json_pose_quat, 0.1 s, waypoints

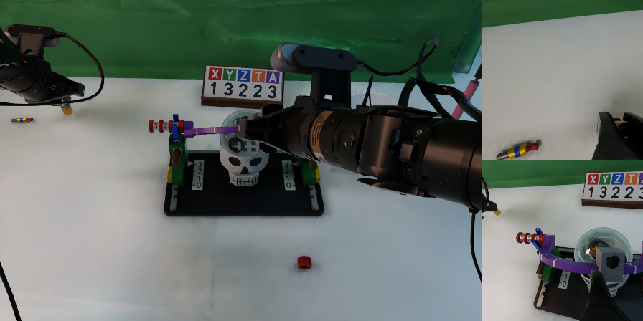R 399 -16 182, 73 38 -57, 27 -92 -27, 34. L 594 353 51, 56 -7 -83, -11 -99 1, 11. Camera 17 30 537, 67 -1 -75, 1 -100 3
{"right": {"position": [0.399, -0.016, 0.182], "rotation": [0.183, -0.883, -0.066, -0.426], "gripper": 0.034}, "left": {"position": [0.594, 0.353, 0.051], "rotation": [0.022, 0.955, -0.052, 0.292], "gripper": 0.011}}

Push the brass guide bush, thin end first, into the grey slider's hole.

{"right": {"position": [0.400, -0.016, 0.181], "rotation": [0.186, -0.882, -0.070, -0.428], "gripper": 0.035}, "left": {"position": [0.594, 0.353, 0.061], "rotation": [0.018, 0.953, -0.053, 0.299], "gripper": 0.000}}
